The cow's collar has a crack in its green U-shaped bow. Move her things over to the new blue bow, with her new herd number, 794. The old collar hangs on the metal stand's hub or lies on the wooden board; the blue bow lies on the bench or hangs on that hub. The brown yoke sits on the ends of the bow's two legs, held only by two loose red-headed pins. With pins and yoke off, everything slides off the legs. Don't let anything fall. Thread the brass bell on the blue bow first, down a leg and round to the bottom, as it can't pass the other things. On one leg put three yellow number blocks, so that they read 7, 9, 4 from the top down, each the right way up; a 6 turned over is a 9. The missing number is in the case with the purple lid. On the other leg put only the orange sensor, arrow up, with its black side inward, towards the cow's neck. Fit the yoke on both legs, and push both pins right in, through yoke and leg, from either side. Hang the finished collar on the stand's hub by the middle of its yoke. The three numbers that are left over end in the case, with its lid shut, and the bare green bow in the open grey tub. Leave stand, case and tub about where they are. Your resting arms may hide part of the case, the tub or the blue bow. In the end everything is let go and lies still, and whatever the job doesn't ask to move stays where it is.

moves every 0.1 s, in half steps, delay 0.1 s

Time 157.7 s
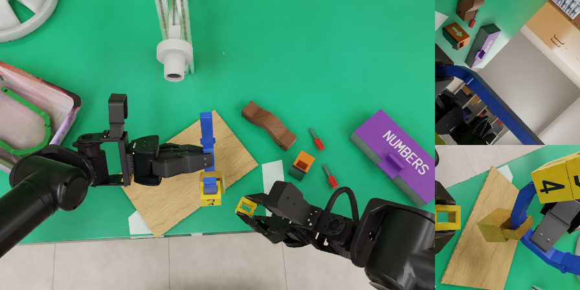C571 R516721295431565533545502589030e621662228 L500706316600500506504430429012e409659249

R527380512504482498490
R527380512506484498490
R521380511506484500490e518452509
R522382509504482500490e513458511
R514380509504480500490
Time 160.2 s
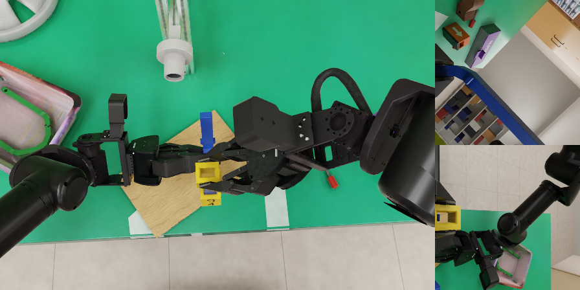C571 R497659293423564495494501600030e607643259 L500706316600500506504430429012e409659249

hold
R502508500
R506518498500498500490
R506520498
R504520500
R502516500
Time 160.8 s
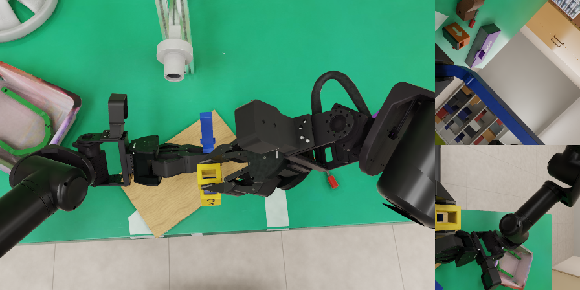C571 R498661293423564494493501600030e608643258 L500706316600500506504430429012e409659249

R502516498
R502514498
R502514500
R502516500
R502516500
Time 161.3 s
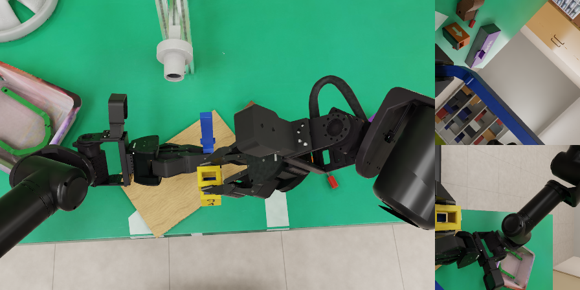C571 R498664293423564494493501600030e609645257 L500706316600500506504430429012e409659249

R502512498
R502506498
hold
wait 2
R502522500
R500542500
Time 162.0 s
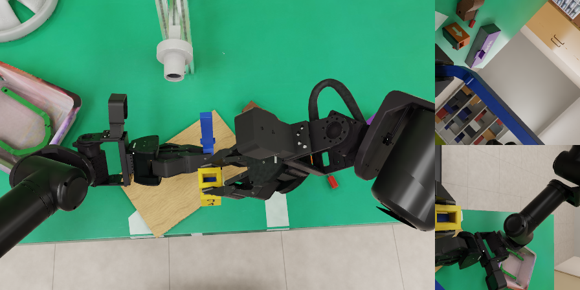C571 R498666294423564494493501600030e609646256 L500706316600500506504430429012e409659249

R502558498
R502558498
R502544498
R502528498
R502512500500500498518
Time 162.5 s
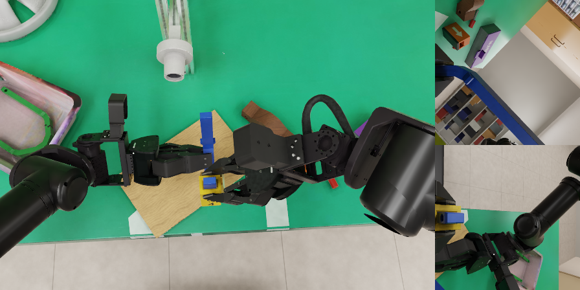C571 R498677293423564494493500600030e610649253 L500706316600500506504430429012e409659249

R502506500500500498518
R500502500500500500515
R500500500500500500505
hold
hold
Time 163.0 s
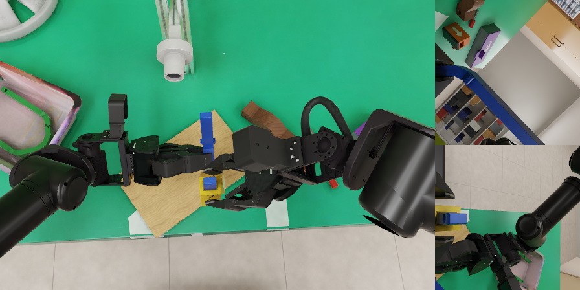C571 R498678293423564494493501600046e611649252 L500706316600500506504430429012e409659249

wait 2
R536474504
R572448508
R579474524502510500500
R567518528502518500500
R555546517498516500500
R551552515498516500505
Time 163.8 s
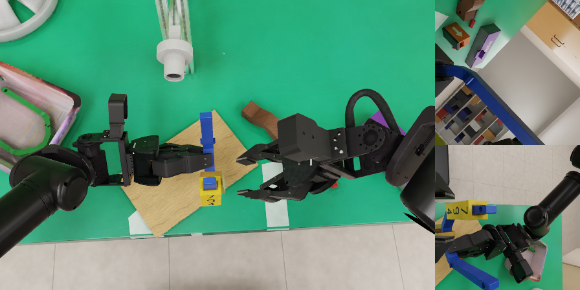C571 R512676297423564499499500600046e620645245 L500706316600500506504430429012e409659249

R549558521500518500505
R549562521498518500500
R529540510498510498500
R529540510498510498500
R535548516500514500500
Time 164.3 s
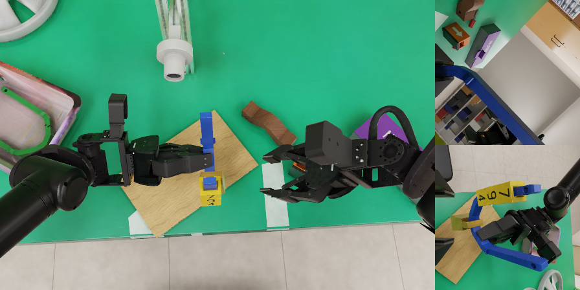C571 R522687301424564509511500599051e625646237 L500706316600500506504430429012e409659249

R547564519498518500500
R531542510498510500500
R531542510498510500506
R537548516498514500506
R547564519496518498500
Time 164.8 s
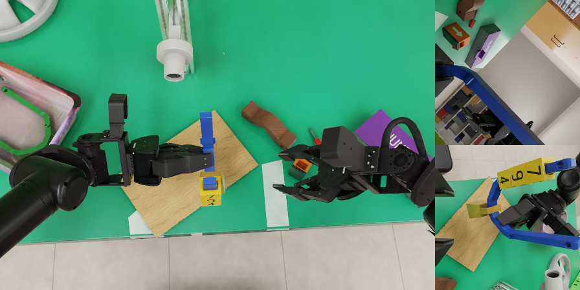C571 R530697306425564518522499598054e628647232 L500706316600500506504430429012e409659249

R529542510498510498500
R530542508498510500500
R537548516500514500500
R549564519498518498500
R530542508498510500500e499516486
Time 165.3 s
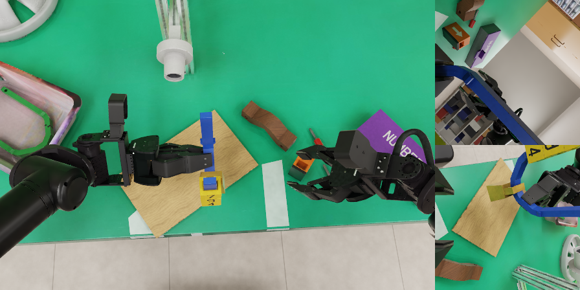C571 R539709310428564526534499594056e629648228 L500706316600500506504430429012e409659249

R530542508498510500505e499518486
R533548516500514502505
R539558516498516500500
R526540509498510500500
R520532507500508500500
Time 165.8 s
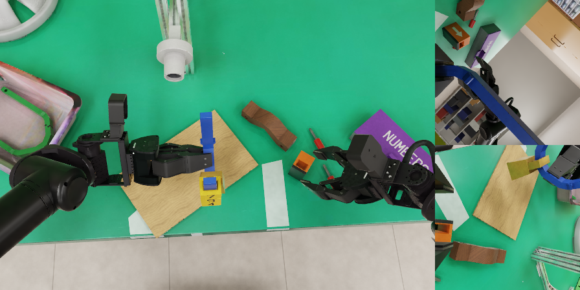C571 R548720314432565534544499590061e628652225 L500706316600500506504430429012e409659249

R520530509500508500500
R520532507498508500500
R514524507500506502500
R510520505500506502500
R508518502
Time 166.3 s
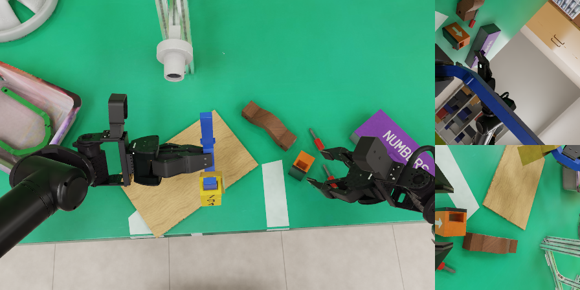C571 R553726316434564538549499587061e628654224 L500706316600500506504430429012e409659249

R506514502498504500500
R506514502
R508514502500504500500
R506514502
R502510500
